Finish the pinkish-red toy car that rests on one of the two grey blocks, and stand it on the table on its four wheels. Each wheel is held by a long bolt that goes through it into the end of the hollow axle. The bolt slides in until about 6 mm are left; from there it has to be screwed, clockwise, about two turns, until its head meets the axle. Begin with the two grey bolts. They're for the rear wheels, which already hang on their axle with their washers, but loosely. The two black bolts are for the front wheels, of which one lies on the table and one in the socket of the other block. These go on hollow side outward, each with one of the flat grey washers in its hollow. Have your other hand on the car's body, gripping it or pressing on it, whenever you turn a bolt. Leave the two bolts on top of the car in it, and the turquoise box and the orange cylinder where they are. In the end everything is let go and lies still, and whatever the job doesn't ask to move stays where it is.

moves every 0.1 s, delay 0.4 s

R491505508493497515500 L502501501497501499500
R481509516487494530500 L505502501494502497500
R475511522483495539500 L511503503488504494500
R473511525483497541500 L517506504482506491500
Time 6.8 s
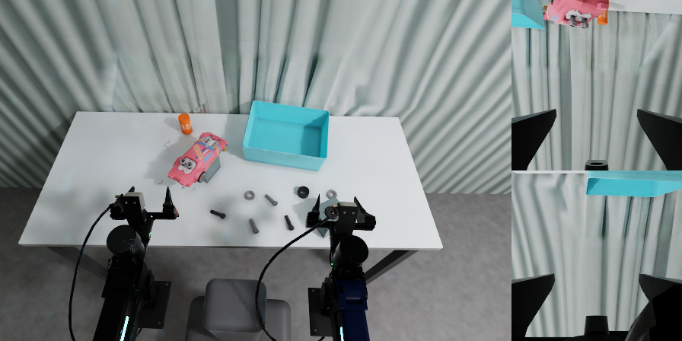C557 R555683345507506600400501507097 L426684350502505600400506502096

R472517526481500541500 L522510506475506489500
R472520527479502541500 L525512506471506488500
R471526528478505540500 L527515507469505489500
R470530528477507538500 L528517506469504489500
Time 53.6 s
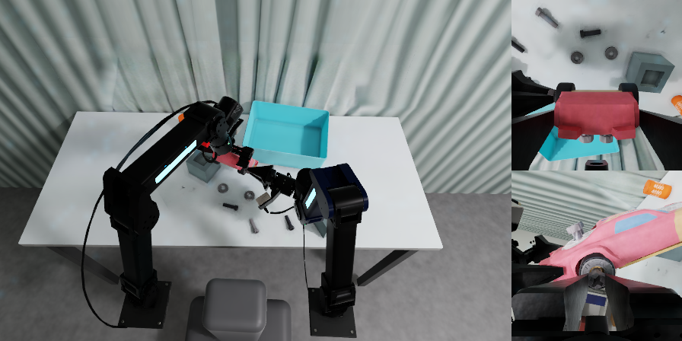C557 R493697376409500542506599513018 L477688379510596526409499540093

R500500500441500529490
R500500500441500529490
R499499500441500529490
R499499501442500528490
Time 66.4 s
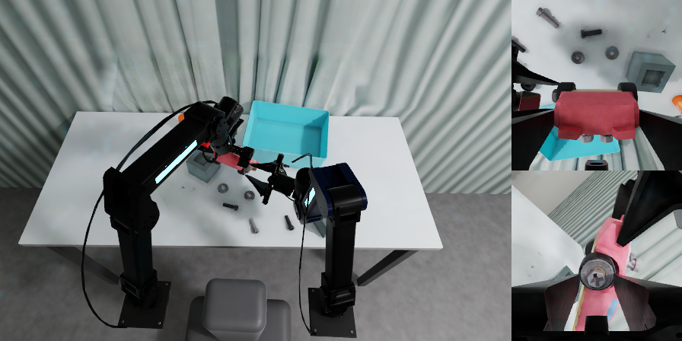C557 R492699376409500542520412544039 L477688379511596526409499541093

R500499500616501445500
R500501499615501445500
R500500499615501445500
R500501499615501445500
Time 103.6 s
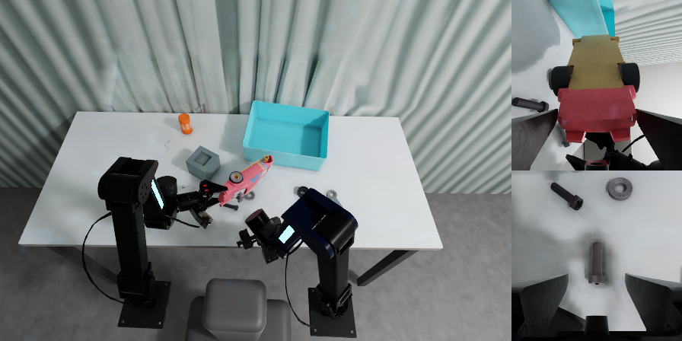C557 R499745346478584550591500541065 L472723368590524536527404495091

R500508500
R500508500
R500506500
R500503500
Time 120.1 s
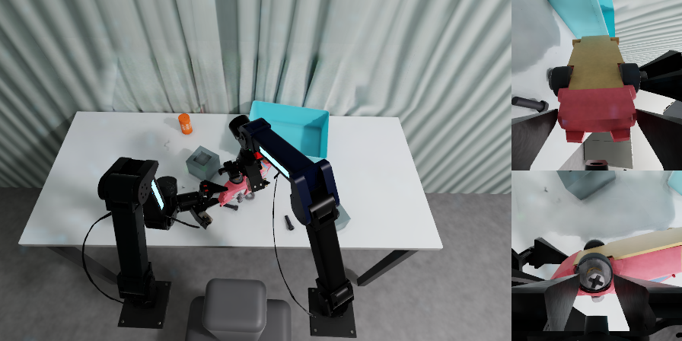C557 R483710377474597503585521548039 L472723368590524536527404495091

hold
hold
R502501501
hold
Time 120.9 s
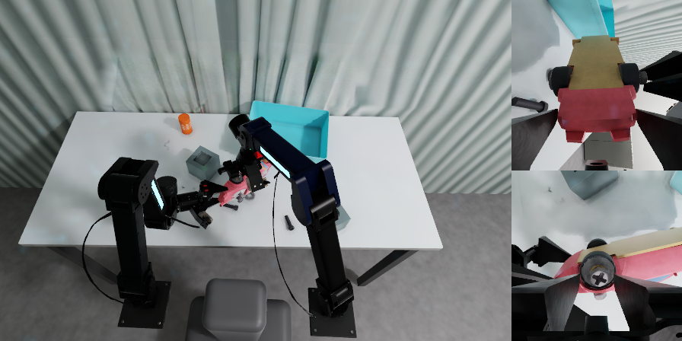C557 R483709376474596503585522549039 L472723368590523536527404495091

R500499501501500500461
R500498501501500500461
R499498501501500501475
R499498500500500501482
R499499500500500500482
R499500500500500500482
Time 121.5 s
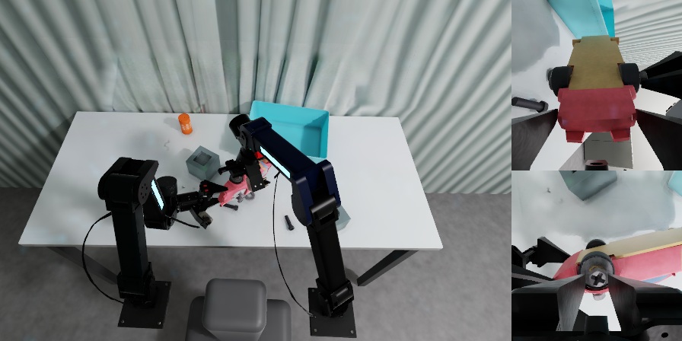C557 R483709376473596504585521549022 L472723368590523536527404495091

R498501500494522502490
R498501500488545503490
R498501500483559504490
R498500500482563504490
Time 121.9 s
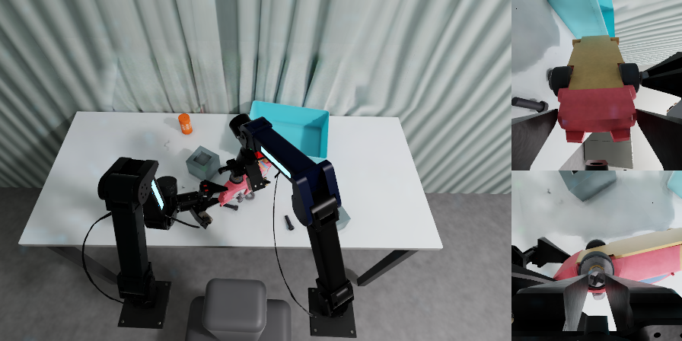C557 R483708376473596504585521549019 L472723368590523536527404495091

R499500500482564504490
R498501500482565504490
R498501500482565503490
R499501500481564503490
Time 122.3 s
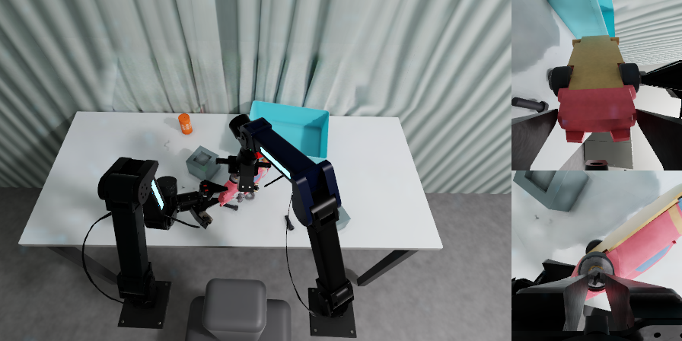C557 R483709377473596505595527488018 L472723368590524536527404495091

R499501500481564504490
R499501500482564504490
R499501501482565504490
R499501501481565504490
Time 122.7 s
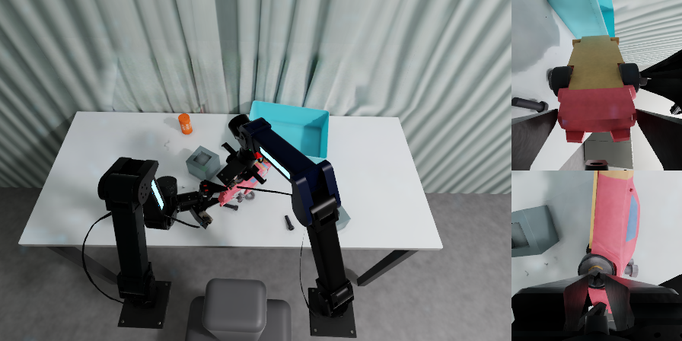C557 R483709377474596505564521426018 L472723368590523536527404495091

R499501501481565504490
R499501500482565504490
R499501501482564504490
R499501501482564504490
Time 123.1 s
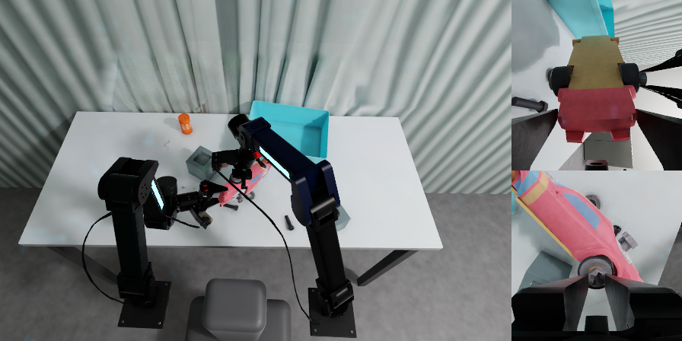C557 R484709377475597504491502400018 L473723368591523535527404495091

R499501501482564504490
R499501501482565504490
R499501501482565504490
R499501501482564504490
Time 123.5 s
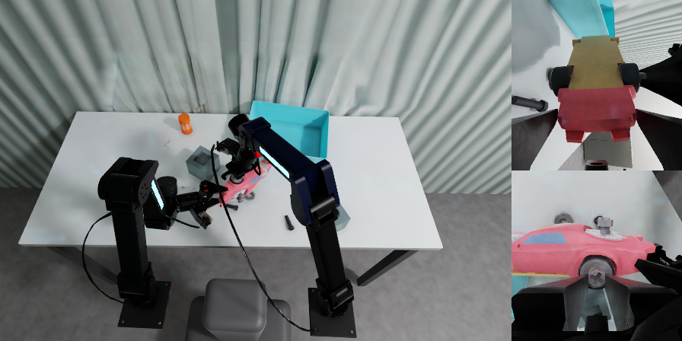C557 R484709377475597503424482438018 L473723368591523535527404495091

R499500501482564504490
R499500501482564504490
R499500500482565503490
R499500500482564503490
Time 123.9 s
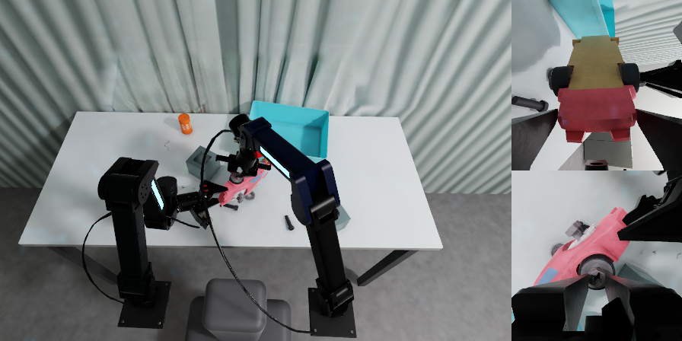C557 R484710376474596503407474524018 L472723368590524535527404495091

R499500500482564504490
R499500500482564504490
R499500500482564504490
R499500500482565503490
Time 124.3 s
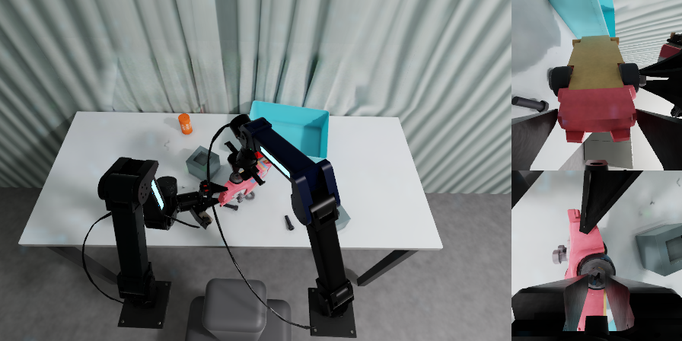C557 R484710376473596503445482582018 L472723368590524536527404495091

R499500500482565503490
R499500500482564503490
R499500500488542502490
R499500500494519501490
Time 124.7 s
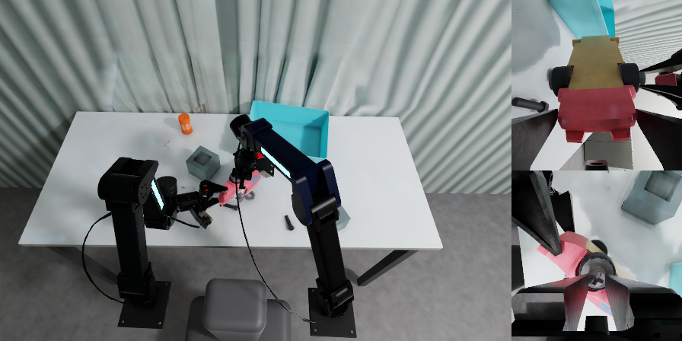C557 R483710376472596504520502598018 L472723368590524536527404495091

R499500500498505500490
hold
hold
hold
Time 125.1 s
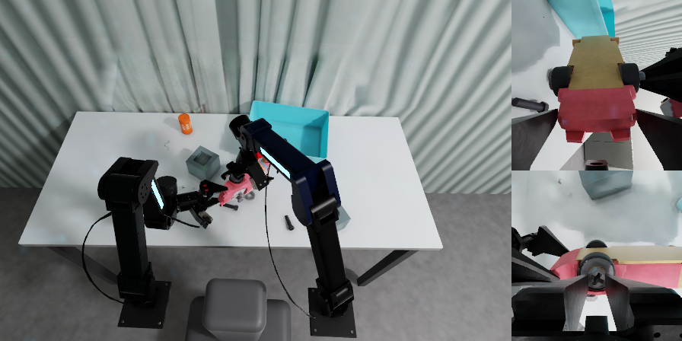C557 R483709376473596504573518566018 L472723368590524536527404495091

R499500499500501500521
R500499499500500500521
R500499500500500500518
R501498500
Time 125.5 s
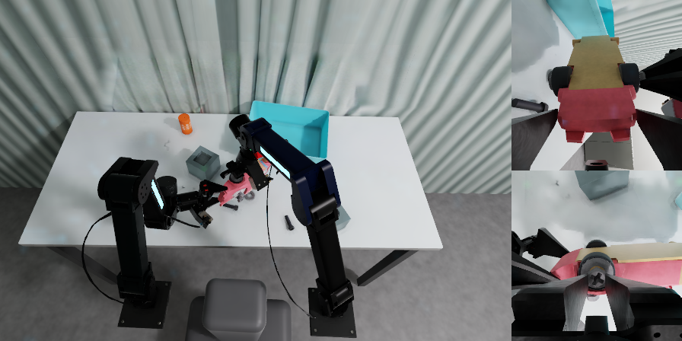C557 R483709377473596504575518564018 L472723368590523536527404494091

R501498499512459498500
R502499499523418495500
R501499499531391494500
R501499500533384494500
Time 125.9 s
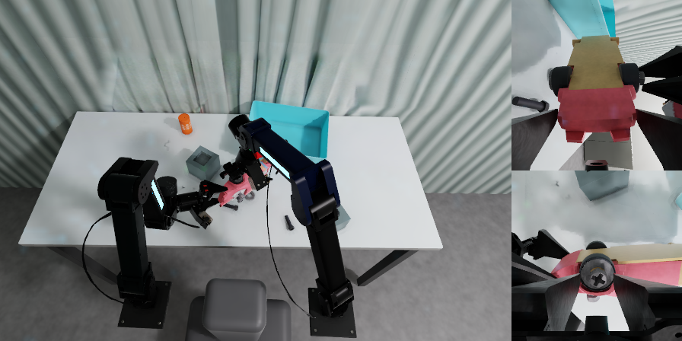C557 R482709377473596505575518563038 L472723368590524536527404495091

R502500500533382493500
R502501500534382493500
R502502500534382493500
R502501501534382493500
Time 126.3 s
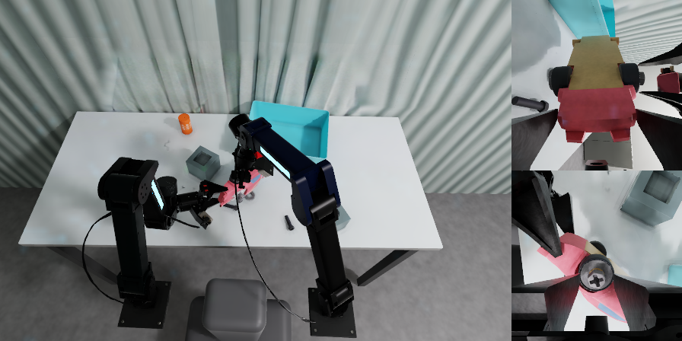C557 R483709376472596504474489596039 L472723368590524536527404495091

R501501501534382493500
R500500501534381494500
R500500501534381494500
R499500502534381494500
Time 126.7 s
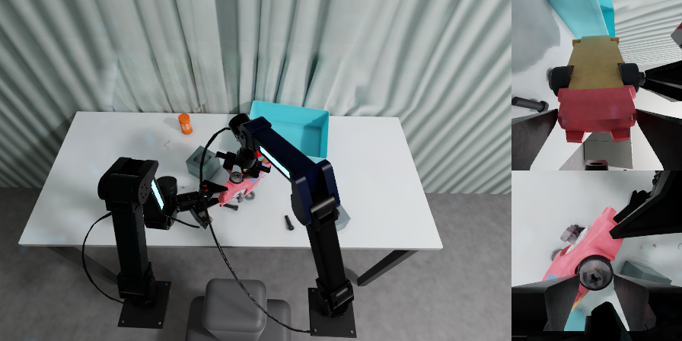C557 R484709376473596503404473498039 L472723368590524536527404495091

R499500501534381495500
R498499501534381495500
R498498501522423497500
R498497501511464500500
